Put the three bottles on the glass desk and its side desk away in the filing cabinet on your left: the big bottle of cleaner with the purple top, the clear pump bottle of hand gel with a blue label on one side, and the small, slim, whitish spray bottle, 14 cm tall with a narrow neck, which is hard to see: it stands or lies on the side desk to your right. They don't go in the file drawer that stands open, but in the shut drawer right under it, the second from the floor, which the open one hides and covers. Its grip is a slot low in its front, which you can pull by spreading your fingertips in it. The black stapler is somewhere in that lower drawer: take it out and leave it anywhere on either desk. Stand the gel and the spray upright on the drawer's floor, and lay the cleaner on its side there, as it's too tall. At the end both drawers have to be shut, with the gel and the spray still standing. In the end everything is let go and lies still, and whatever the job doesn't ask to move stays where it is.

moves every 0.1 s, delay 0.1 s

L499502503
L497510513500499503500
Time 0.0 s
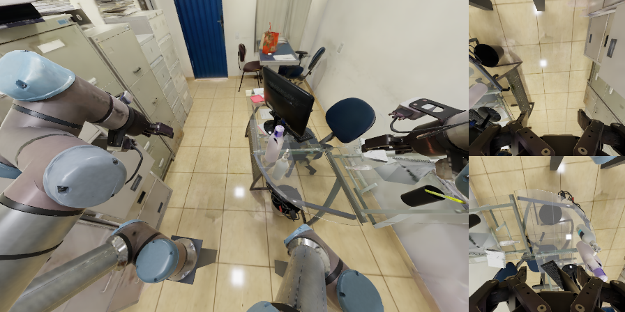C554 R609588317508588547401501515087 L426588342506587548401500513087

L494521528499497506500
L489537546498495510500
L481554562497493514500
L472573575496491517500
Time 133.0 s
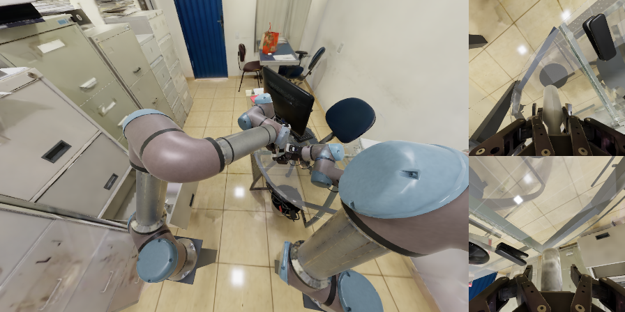C554 R555665373439564546440500420069 L555657372534591474560500580036

R538446471500500500518
R542440467500500500518
R542440467500500500518
R540441469500500500518
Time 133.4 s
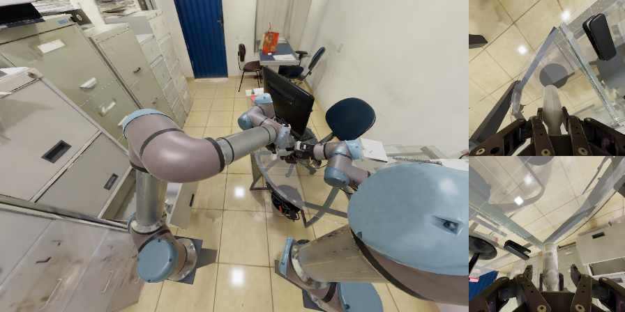C554 R564653366439564546440499420073 L555657372534591474560500580036

R532452474501500500509
R525462480
R516474487
R510483493
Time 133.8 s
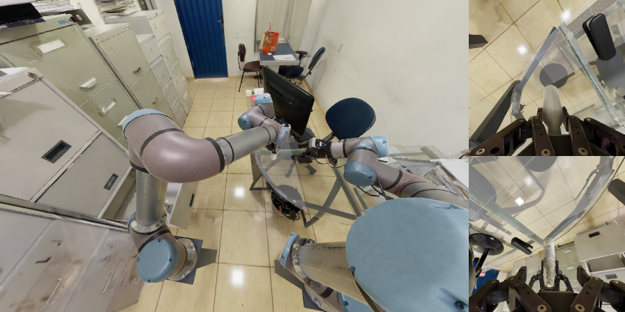C554 R572642360439564546440499420087 L555657372534591474560500580036

R506490496
R503494499
R502496500
R501497500
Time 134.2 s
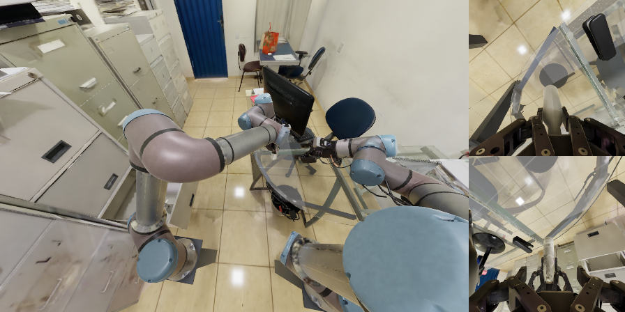C554 R574639358439564546440500420087 L555657372534591474560500580036

R501497501
R500498500
hold
hold
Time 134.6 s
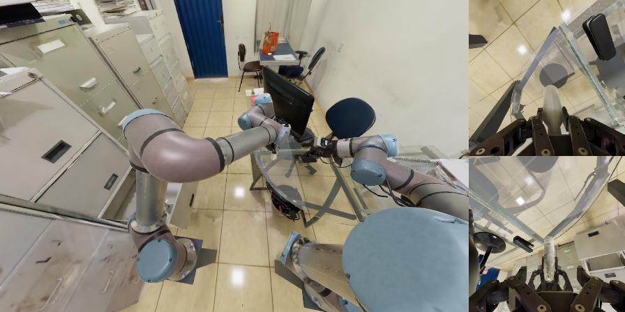C554 R574638358439564546440500420087 L555657372534591474560500580036

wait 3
L494501503
L479502513500497500490
L454504528500492500490
L422507544500487500490
L389510557500481500490
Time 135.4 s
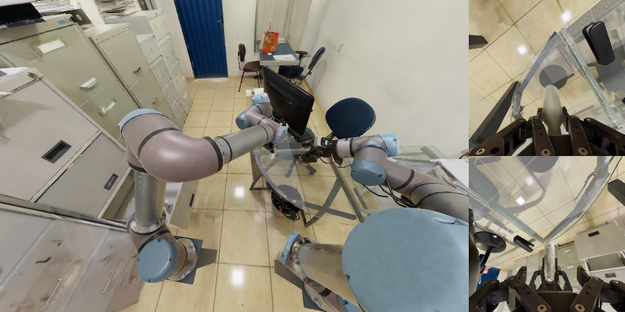C554 R574638358439564546440500420087 L550657375534591475558500581036

L404509548500484500490
L379511551500480500490
L352514550500475500490
L376512539500479500490
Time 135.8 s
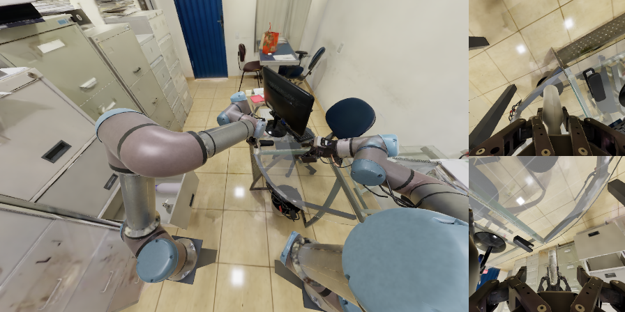C554 R574638358439564546440500420087 L525659387538591481546500589036

L347514536500475500490
L385511523500481500490
L353513518500476500490
L387510510500482500490
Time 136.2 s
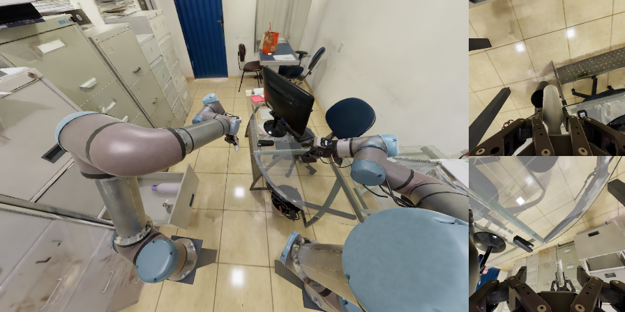C554 R574638358439564546440500420087 L492662396541591488528500596036

L352514502500476500490
L386511498500481500490
L353514486500475500490
L387511485500480500490
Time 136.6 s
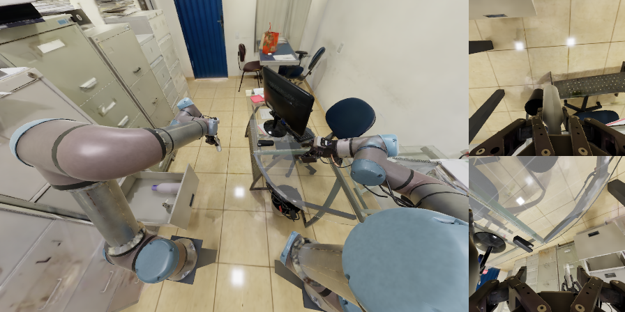C554 R574638358439564546440500420087 L461665398542591496510500599036

L357515470500474500490
L391512473500480500490
L365515455500475500490
L398511462500481500490
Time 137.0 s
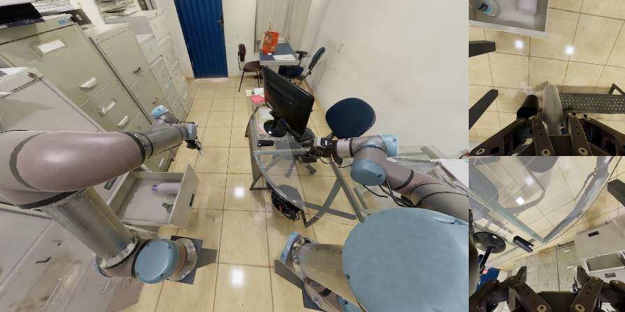C554 R574638358439564546440500420087 L430668393542591504491500600036

L376514443500475500490
L407511453500481500490
L390514434500476500490
L384516417500473500490
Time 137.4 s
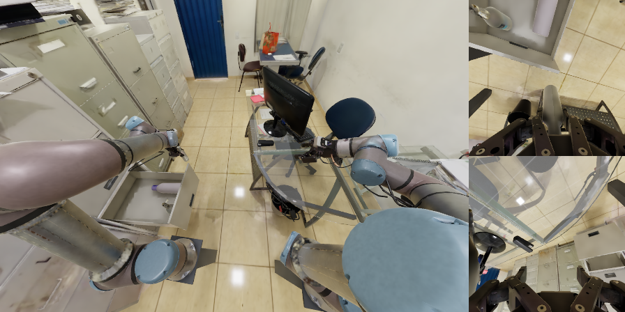C554 R574638358439564546440500420087 L403670382541591511473500596036

L406514429500478500490
L405515416500475500490
L413515410500475500490
L418515405500474500490
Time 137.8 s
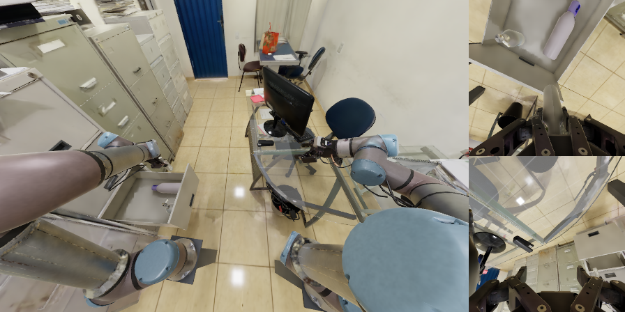C554 R574638358439564546440500420087 L379674364538591519455500589036

L428514407500476500490
L443512418500479500490
L460509438500485500490
L476507459500490500490
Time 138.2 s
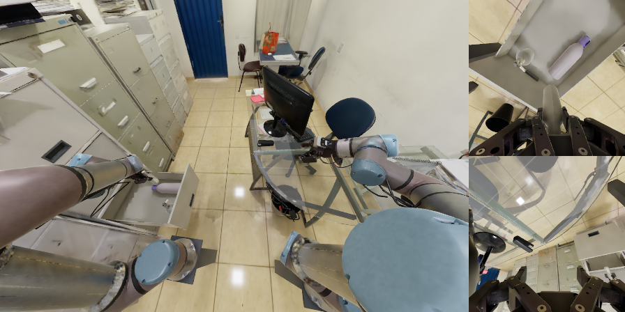C554 R574638358439564546440500420087 L361677342533591526438500578036

L487504476500494500490
L494503487500497500490
L497502493
L499501496
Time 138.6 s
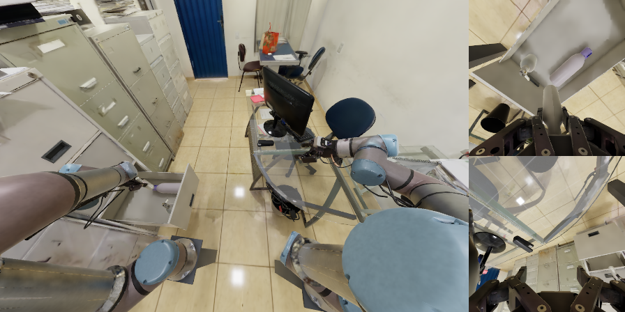C554 R574638358439564546440500420087 L356678335531591529433500574036

L500501498
hold
hold
hold
